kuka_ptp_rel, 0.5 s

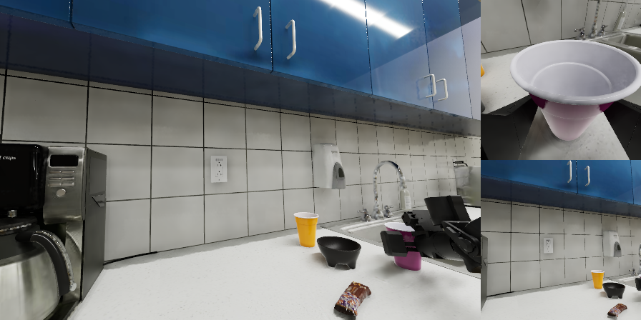R joints -32 101 39 42 -1 0, 395 -246 64, 80 -49 -34, -53 -85 -1, 72. Camera 51 407 286, 93 -35 8, -35 -94 -2

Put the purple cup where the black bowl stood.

PTP_REL {A1 0.11, A2 -2.59, A3 -2.12, A4 -0.41, A5 -0.08, A6 -0.07}
GRIP(85.7)
